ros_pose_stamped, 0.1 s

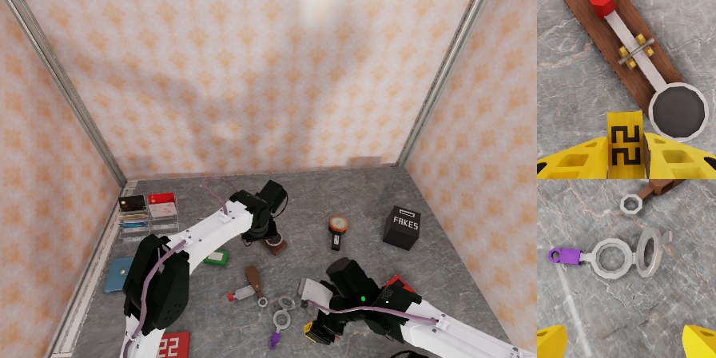R 167 -109 83, 20 54 -81, 92 -39 -3, 73. L 399 20 96, 35 0 -94, 10 -99 3, 22. Camera -49 8 800, 69 -3 -72, -6 -100 -1
right_pose: {position: {x: 0.1671, y: -0.1086, z: 0.0830}, orientation: {x: -0.796, y: -0.523, z: -0.245, w: 0.180}}
right_gripper: {position: 0.0727}
left_pose: {position: {x: 0.3990, y: 0.0203, z: 0.0958}, orientation: {x: 0.983, y: 0.053, z: 0.177, w: 0.007}}
left_gripper: {position: 0.0215}

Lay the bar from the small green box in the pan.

right_pose: {position: {x: 0.1672, y: -0.1085, z: 0.0832}, orientation: {x: -0.796, y: -0.522, z: -0.246, w: 0.181}}
right_gripper: {position: 0.0731}
left_pose: {position: {x: 0.4152, y: -0.0164, z: 0.0916}, orientation: {x: 0.979, y: -0.010, z: 0.201, w: 0.042}}
left_gripper: {position: 0.0159}
